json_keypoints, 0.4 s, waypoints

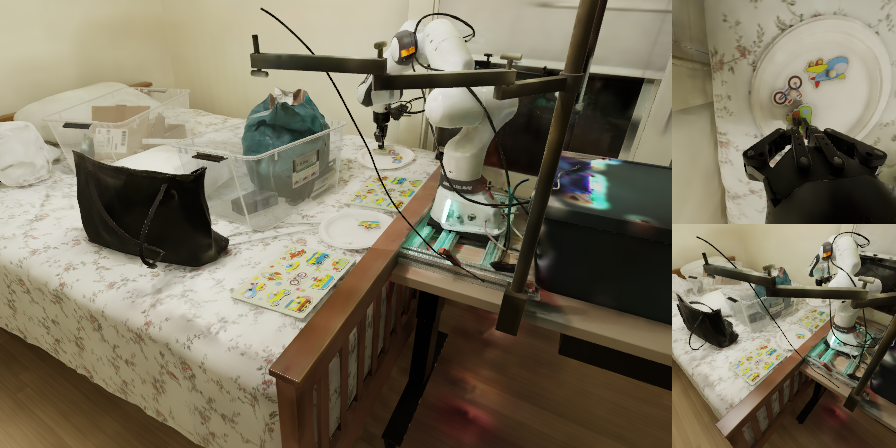R 477 -566 56, -2 -8 -100, -9 99 -8, 12. Camera -228 1201 718, 41 -77 -49, -88 -47 0
{"arm": {"points": [478.9, -556.4, 175.7, 478.1, -581.7, 57.4, 475.2, -549.9, 54.9]}}

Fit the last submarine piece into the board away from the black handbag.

{"arm": {"points": [400.6, -486.3, 195.0, 405.3, -498.7, 75.3, 394.5, -481.5, 74.8]}}
